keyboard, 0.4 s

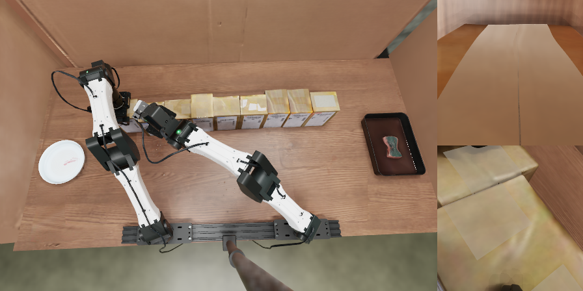R -249 752 373, -54 59 60, 53 -31 79, 0. L -378 816 410, -1 100 -1, -9 1 100, 79. Camera 908, -1 95 32, 100 1 0

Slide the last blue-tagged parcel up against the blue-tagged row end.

R> w1 L> r6 s10 i1 x12
